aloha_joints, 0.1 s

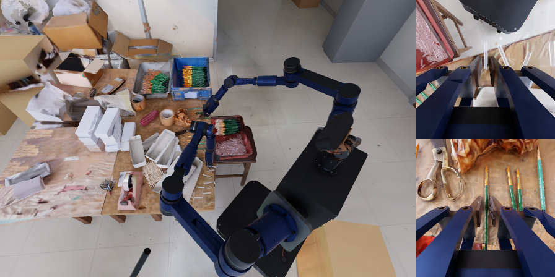R joints -11 70 -29 127 47 -42, 720 -173 20, 34 41 -85, 77 -64 0, 13. L joints -3 78 -61 80 -76 -89, 417 75 16, -1 0 -100, -44 90 0, 13. Camera 23 523 1077, 41 -44 -80, -74 -67 -1
[-0.046, 1.365, -1.072, 1.398, -1.330, -1.558, 0.18, -0.184, 1.216, -0.509, 2.210, 0.822, -0.731, 0.17]

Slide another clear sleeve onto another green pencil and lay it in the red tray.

[-0.046, 1.365, -1.072, 1.398, -1.329, -1.558, 0.20, -0.185, 1.210, -0.523, 2.201, 0.811, -0.717, 0.19]
